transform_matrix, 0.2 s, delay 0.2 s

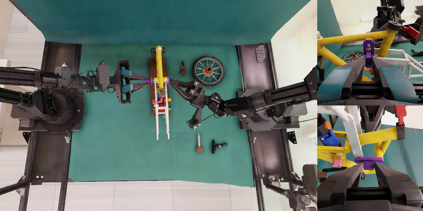R 65 -39 232, 46 89 7, -15 0 99, 19. L 66 58 237, 5 -100 -1, -99 -5 -14, 8. Camera -150 25 793, 22 -2 -97, 0 -100 2
right matrix: -0.875 -0.155 0.459 0.065 0.465 0.000 0.886 -0.039 -0.137 0.988 0.072 0.232; gripper: 0.019
left matrix: -0.143 -0.988 0.054 0.066 -0.021 -0.052 -0.998 0.058 0.989 -0.144 -0.013 0.237; gripper: 0.008

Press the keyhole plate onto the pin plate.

right matrix: -0.875 -0.155 0.459 0.065 0.464 0.001 0.886 -0.039 -0.138 0.988 0.071 0.232; gripper: 0.000
left matrix: -0.145 -0.988 0.054 0.067 -0.017 -0.052 -0.998 0.053 0.989 -0.145 -0.010 0.238; gripper: 0.000
